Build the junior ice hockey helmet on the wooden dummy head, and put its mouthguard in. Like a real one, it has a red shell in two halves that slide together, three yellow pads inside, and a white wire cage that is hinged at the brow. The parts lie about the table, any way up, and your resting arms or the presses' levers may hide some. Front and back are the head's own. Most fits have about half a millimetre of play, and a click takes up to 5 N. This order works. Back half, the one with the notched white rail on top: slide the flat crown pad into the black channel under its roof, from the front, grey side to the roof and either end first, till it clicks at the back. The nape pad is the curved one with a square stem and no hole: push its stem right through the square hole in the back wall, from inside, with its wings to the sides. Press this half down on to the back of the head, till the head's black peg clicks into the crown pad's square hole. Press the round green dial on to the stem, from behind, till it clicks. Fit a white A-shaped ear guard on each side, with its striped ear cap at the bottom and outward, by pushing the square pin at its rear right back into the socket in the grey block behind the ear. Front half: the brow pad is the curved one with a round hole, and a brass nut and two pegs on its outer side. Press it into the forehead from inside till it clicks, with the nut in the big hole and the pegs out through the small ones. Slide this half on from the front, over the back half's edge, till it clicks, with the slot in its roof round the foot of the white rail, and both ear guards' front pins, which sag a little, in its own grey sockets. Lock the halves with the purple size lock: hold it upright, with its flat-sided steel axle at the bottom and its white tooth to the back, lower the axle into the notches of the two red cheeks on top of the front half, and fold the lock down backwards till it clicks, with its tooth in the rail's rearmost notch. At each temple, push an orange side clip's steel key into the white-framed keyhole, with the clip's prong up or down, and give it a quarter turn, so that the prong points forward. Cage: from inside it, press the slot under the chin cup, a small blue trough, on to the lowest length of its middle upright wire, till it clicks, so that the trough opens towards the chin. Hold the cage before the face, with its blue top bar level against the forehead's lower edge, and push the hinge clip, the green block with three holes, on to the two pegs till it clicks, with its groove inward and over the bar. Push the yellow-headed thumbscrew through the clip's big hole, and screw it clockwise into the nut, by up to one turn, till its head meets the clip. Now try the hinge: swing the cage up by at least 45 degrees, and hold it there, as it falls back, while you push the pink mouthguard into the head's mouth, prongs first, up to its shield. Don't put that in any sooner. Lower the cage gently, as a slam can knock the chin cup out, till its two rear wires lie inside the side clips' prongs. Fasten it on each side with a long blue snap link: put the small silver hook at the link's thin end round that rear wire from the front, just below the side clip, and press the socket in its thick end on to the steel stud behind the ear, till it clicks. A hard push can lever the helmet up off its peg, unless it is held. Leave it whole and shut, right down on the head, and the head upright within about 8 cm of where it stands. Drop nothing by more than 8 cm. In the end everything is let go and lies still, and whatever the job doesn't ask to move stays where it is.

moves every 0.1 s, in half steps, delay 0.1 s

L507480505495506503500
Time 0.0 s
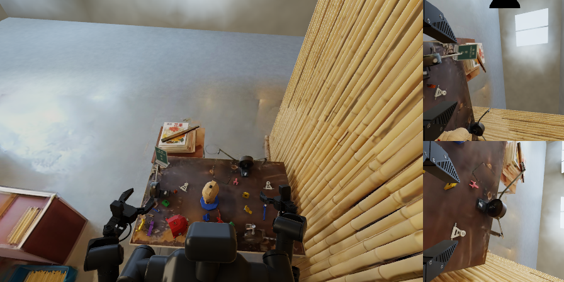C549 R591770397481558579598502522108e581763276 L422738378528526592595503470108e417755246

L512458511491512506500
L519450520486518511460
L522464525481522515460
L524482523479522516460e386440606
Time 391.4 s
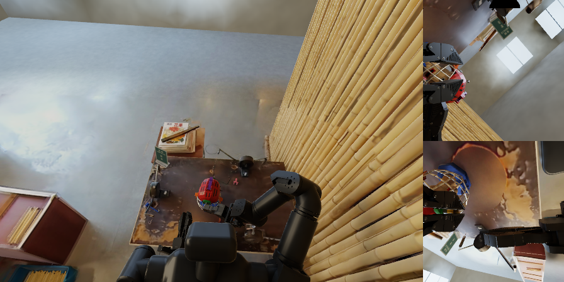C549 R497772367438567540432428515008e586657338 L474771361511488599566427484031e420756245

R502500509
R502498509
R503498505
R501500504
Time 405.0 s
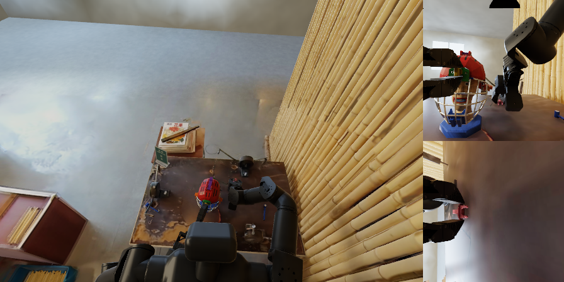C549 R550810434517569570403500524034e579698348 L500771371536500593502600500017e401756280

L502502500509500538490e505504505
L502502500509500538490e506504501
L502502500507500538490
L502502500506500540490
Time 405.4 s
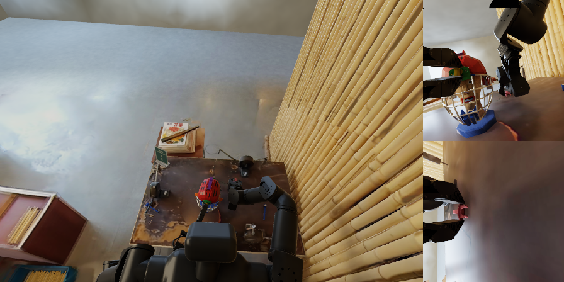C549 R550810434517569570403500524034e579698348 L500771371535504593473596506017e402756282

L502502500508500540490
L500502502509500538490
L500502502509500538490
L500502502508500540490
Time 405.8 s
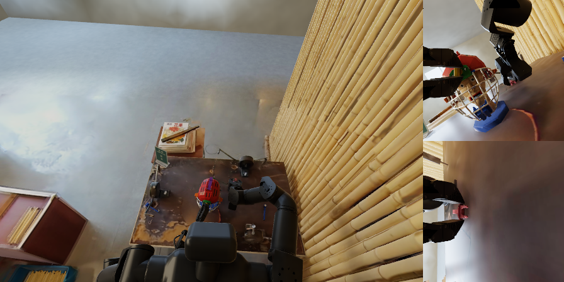C549 R550810434517569570403500524034e579698348 L500771371533508594447584511017e402756284

L500502502506500540490
L500500502507500538490
L500500502509500538490
L500500502508500540490
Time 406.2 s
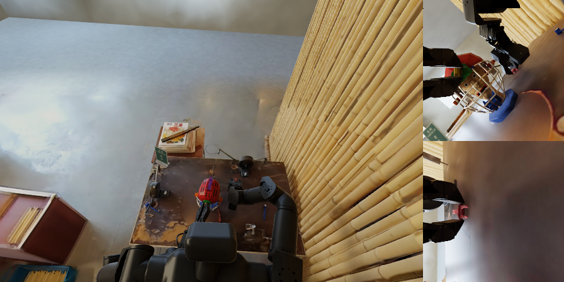C549 R550810434517569570403500524034e579698348 L500771372530512595425565515017e401756287

L500500500508500540490e502500509
L500500500509500538490e504502509
L500500500507500538490
L502500500507500538490
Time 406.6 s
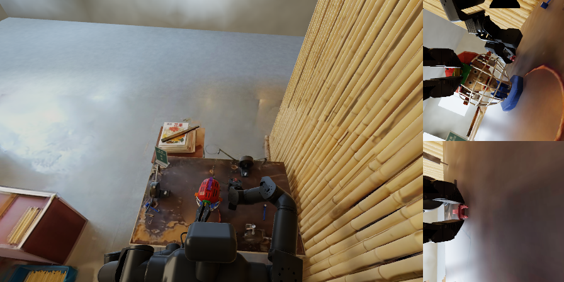C549 R550810434517569570403500524034e579698348 L499771372526514596410539519017e402755290

L502500500507500538490
L502500500508500540490
L502500500508502540490
L502500500507502538490
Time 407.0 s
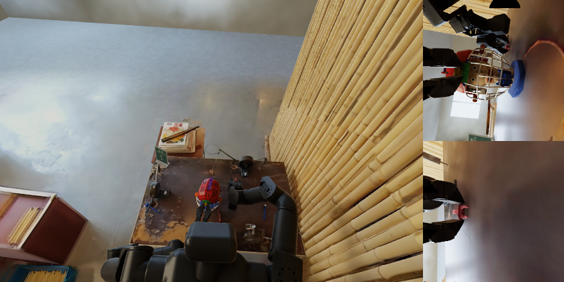C549 R550810434517569570403500524034e579698348 L499771372521516596403511520017e404756295

L502500500507500538490
L502500500506500532490
L502500500506500524490
L502500500504500521490e515508505
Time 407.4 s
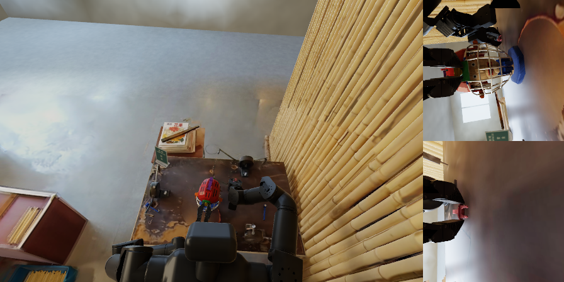C549 R550810434517569570403500524034e579698348 L500771372518516597403486520017e407757299

L502500500504500521490
L500500500504500519490
L500500500504500519490
L502500500504500519490
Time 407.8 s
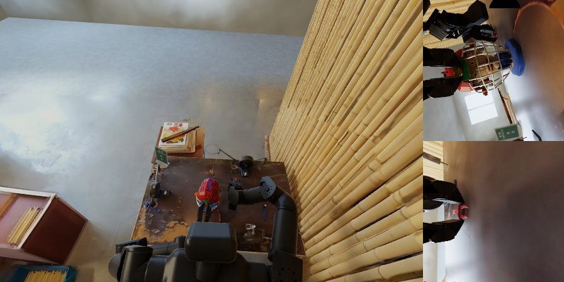C549 R550810434517569570403500524034e579698348 L500771372515515598406471519017e411758301

L502500500504500519490
L502502500504500521490
L500502500504500521490
L500502500504500521490
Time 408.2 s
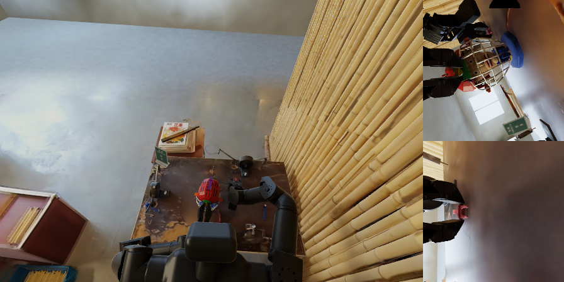C549 R550810434517569570403500524034e579698348 L500771372513514598411457518017e414759303

L500502500504500521490
L500502500504500521490
L500500500500500500490
L500500500500500500490
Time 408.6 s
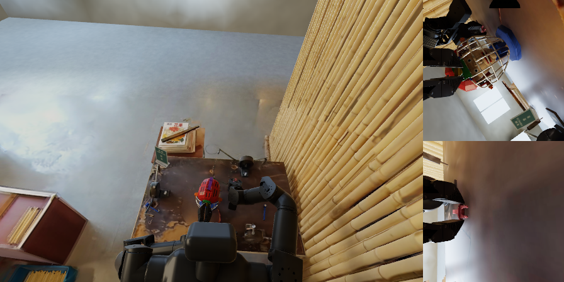C549 R550810434517569570403500524034e579698348 L500771372511513598417447517017e417760305

hold
hold
hold
hold
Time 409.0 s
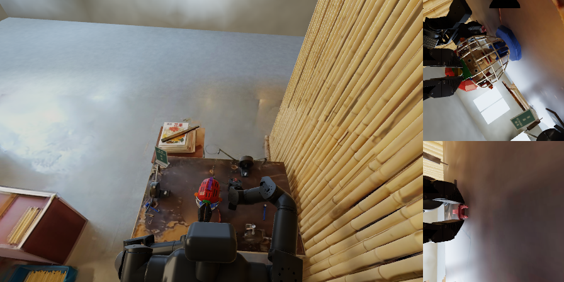C549 R550810434517569570403500524034e579697348 L500771372511513598417446517017e417760305

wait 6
R502488502 L500500500500500500514
R504476503 L500500500500500500509
R501448504 L500500500500500500507
R500430502
R501434486497504507490 L507492497e511510484
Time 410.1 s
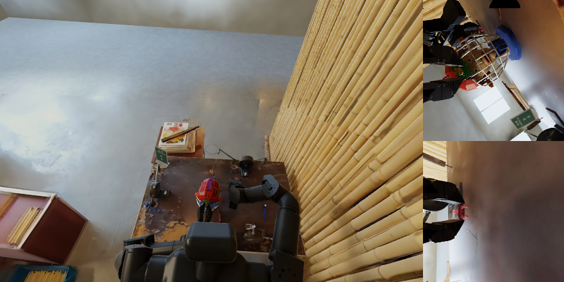C549 R551804433518570569403500524034e582693347 L500770372511513599418446516025e418760305

R500450467493510515490e552464482 L511484496e520514481
R497454453488518520490e558470477 L516476493
R490450447483522525490 L517470495
R487462473491512517490 L513480496
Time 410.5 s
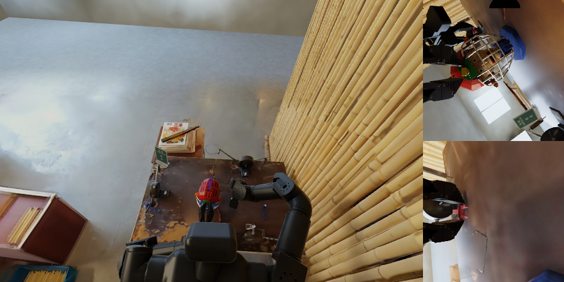C549 R552795425517577562406493534034e591686344 L502767371511513599418445516025e421762303

R485464481489512514490 L504488499502500490500
R489480484490510510490e514490492 L500496500502500492500e489498496
R484464487491512515490 L498494500502502488500e481496492
R491480484492510509490e514492492 L500496500500502490500e484494501
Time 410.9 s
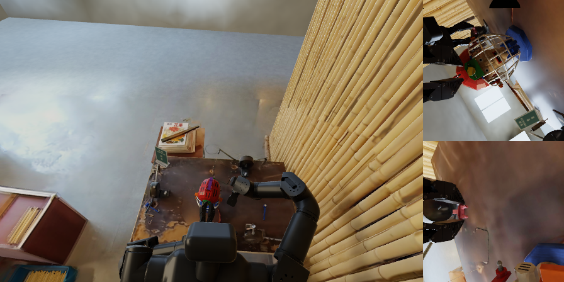C549 R551790420514583553411487544034e596682341 L503764372512511599415450516025e421762303

R488472489489512512490 L496492497502502480500
R490484490490510510490e507494495 L500488500503502484500e476488508
R489472496489514514490 L498490500504504480500
R489474486480520517490 L498480502506504469500
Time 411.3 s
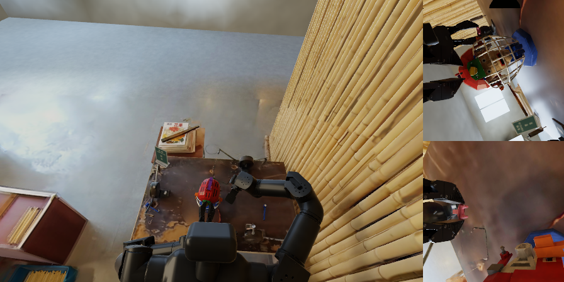C549 R549787416512589545416485552034e599680340 L503762372514508599410460516025e417760303

R490466490480524519490 L494480501507504465500
R491470492480526519490 L496482499505504464500
R495476493480528519490 L496486499505504464500
R500482492480528517490 L496484499507504465500
